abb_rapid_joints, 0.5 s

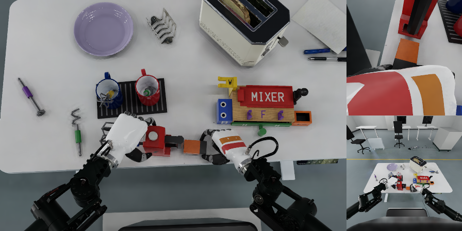R joints 10 -13 42 87 -116 -1 -21, 349 -59 24, 5 76 -64, 98 9 18, 41, tips -51 102 197, -57 162 213, -55 106 159, -75 108 152, -96 111 146. L joints -14 27 -45 -106 128 -11 20, 359 89 129, -2 -71 -70, 97 -19 16, 71, tips 33 92 188, 35 192 197, 42 129 142, 58 138 132, 77 146 123. Camera 166 35 1075, 26 -1 -97, -3 -100 0
T_ROB_R: MoveAbsJ [9.7,-13.4,41.7,86.8,-115.6,-0.6,-21.3], vmax, fine, tool0;
T_ROB_R: g_MoveTo 40.5;
T_ROB_R: Set_thumb [-51.0,102.3,196.9];
T_ROB_R: Set_index [-57.2,161.9,213.3];
T_ROB_R: Set_middle [-54.6,106.4,158.7];
T_ROB_R: Set_ring [-75.1,107.8,151.8];
T_ROB_R: Set_little [-95.5,111.3,145.9];
T_ROB_L: MoveAbsJ [-13.7,27.0,-44.7,-106.2,127.8,-10.6,20.1], vmax, fine, tool0;
T_ROB_L: g_MoveTo 71.2;
T_ROB_L: Set_thumb [32.5,91.6,188.1];
T_ROB_L: Set_index [35.5,191.9,196.5];
T_ROB_L: Set_middle [42.3,128.9,142.0];
T_ROB_L: Set_ring [57.5,137.9,131.9];
T_ROB_L: Set_little [77.0,145.7,123.0];

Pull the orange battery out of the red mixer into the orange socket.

T_ROB_R: MoveAbsJ [9.7,-15.3,42.4,90.5,-115.0,1.2,-22.9], vmax, fine, tool0;
T_ROB_R: g_MoveTo 21.8;
T_ROB_L: MoveAbsJ [-13.5,29.2,-46.5,-108.0,126.1,-11.1,19.5], vmax, fine, tool0;
T_ROB_L: g_MoveTo 77.6;
T_ROB_L: Set_thumb [32.6,92.0,188.1];
T_ROB_L: Set_index [35.6,191.7,196.6];
